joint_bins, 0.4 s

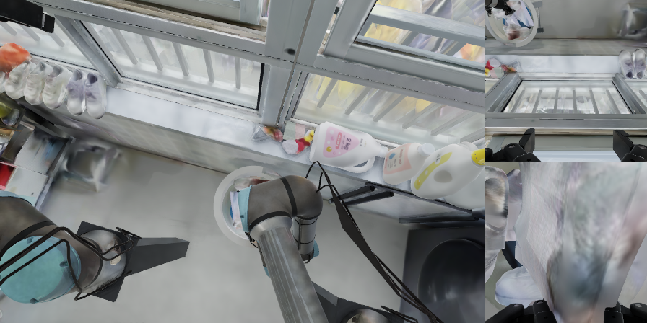R joints 122 24 93 -226 -80 -79, 230 6 -219, 17 31 -94, -90 -34 -27, 49. L joints 72 -126 112 -102 -82 -17, 373 404 766, 46 0 -89, 0 100 0, 88. Camera 155 3 1097, 26 7 -96, 27 -96 0

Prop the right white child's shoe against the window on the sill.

127 122 135 127 128 127 24 128 128 128 128 128 128 255
